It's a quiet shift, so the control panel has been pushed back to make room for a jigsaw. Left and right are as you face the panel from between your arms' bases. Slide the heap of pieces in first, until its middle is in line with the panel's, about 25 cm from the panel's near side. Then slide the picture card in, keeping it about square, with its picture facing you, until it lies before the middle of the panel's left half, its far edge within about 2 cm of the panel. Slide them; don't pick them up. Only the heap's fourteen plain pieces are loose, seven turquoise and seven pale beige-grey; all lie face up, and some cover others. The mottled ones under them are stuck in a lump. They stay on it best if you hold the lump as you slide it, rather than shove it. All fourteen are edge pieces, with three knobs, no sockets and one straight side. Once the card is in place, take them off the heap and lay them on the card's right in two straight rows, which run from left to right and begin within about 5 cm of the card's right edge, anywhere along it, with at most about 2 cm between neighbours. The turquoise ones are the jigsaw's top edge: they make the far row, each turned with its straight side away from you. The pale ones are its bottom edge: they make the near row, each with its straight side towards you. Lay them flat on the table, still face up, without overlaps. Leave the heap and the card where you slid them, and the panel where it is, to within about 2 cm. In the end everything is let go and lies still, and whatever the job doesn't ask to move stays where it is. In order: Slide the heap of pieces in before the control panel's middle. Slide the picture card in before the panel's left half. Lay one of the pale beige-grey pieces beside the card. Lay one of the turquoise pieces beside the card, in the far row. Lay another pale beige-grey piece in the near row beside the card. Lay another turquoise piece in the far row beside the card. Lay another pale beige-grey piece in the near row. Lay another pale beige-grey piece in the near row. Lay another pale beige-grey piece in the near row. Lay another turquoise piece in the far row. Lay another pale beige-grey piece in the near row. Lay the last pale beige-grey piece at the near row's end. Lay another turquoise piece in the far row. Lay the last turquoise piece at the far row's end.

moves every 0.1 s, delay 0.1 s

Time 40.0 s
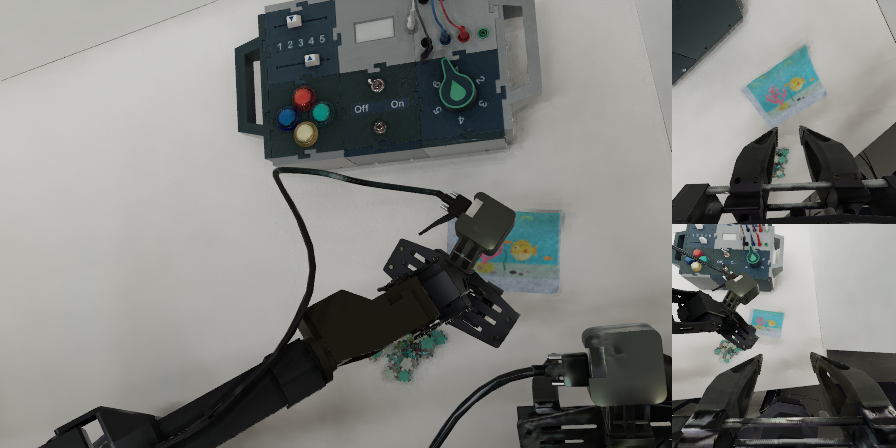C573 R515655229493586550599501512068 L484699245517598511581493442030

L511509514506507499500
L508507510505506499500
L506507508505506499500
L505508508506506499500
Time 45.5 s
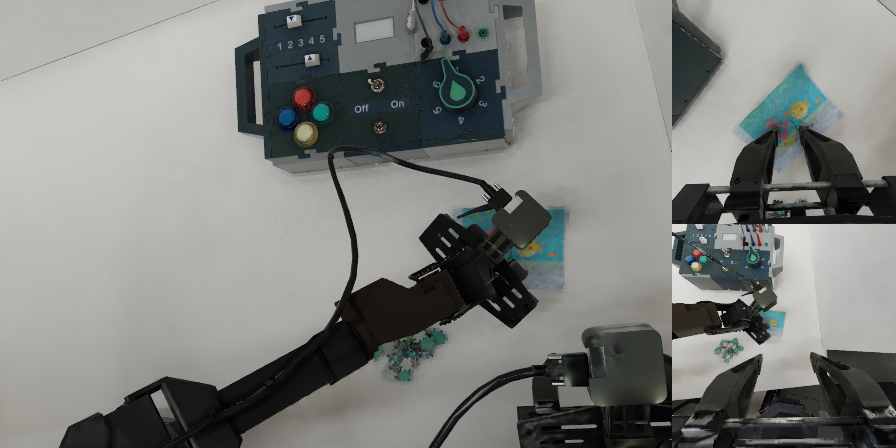C573 R515655229493586550599501512068 L491713253523595523570500429030

L478502504
L473502505499498502500
L470502507499497502500
L469502508499498502500
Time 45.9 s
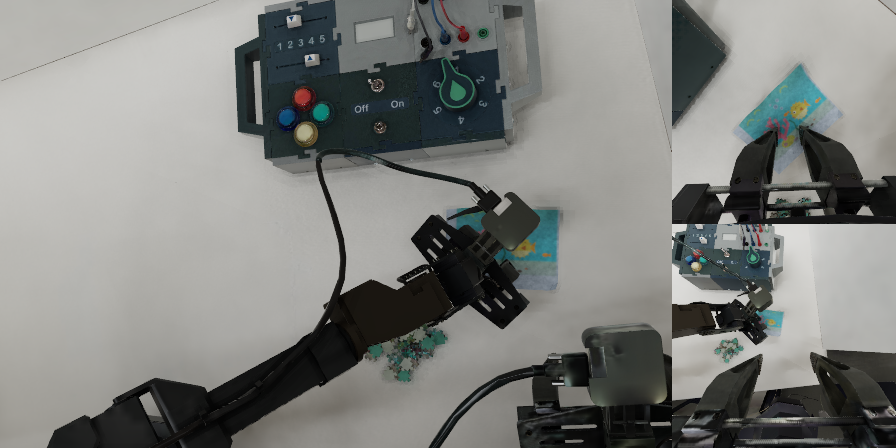C573 R515655229493586550599501512068 L487713253525594523570499429030

L469502508
L468502509499497502500
L469501509499497502500
L469501508499497502500
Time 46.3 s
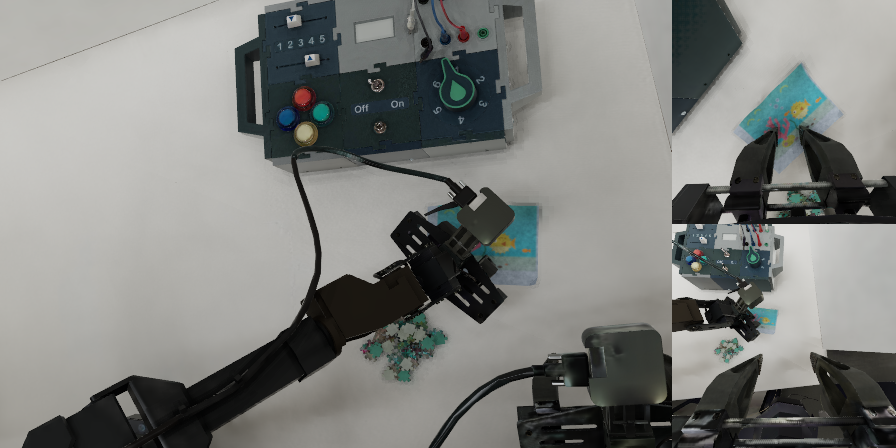C573 R515655229493586550599501512068 L481713254524594524571499430030

L469501508499497501500
L468502508499497502500
L469501508499497502500
L470501507
